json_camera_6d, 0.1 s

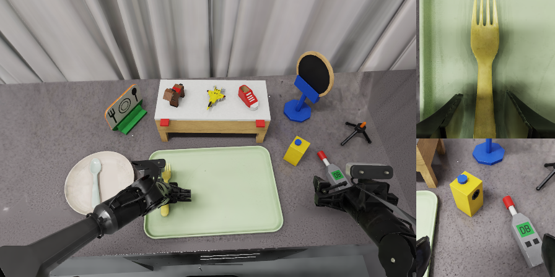R 301 97 589, 0 -35 94, 100 0 0, 96. L -122 158 729, 0 19 98, 100 -3 1, 35. Camera 722, -1 -53 -85
{"right": {"position": [0.301, 0.097, 0.589], "rotation": [0.002, -0.936, -0.352, 1.000, 0.001, 0.001], "gripper": 0.096}, "left": {"position": [-0.122, 0.158, 0.729], "rotation": [-0.030, -0.981, 0.193, 1.000, -0.029, 0.007], "gripper": 0.035}}

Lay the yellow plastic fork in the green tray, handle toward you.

{"right": {"position": [0.301, 0.097, 0.588], "rotation": [0.001, -0.936, -0.352, 1.000, 0.001, 0.000], "gripper": 0.096}, "left": {"position": [-0.122, 0.156, 0.725], "rotation": [-0.033, -0.981, 0.190, 0.999, -0.032, 0.009], "gripper": 0.036}}
